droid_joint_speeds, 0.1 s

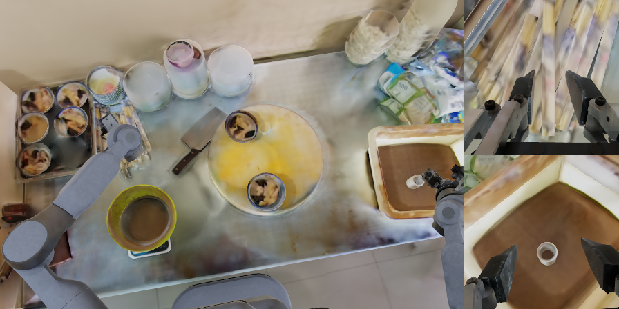R joints -157 29 129 106 127 -41 47, 334 -722 214, 46 -45 -77, -69 -72 0, 66. L joints 146 55 -104 -76 -150 11 -69, 679 278 86, 42 26 -87, 53 -85 0, 31. Camera 151 -38 1280, 32 -5 -95, -16 -99 0

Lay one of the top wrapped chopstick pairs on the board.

[0.00, 0.00, 0.00, 0.00, 0.00, 0.00, 0.00, 0.26, 0.19, 0.11, 0.07, 0.27, 0.11, 0.01, 0.23, 0.65]
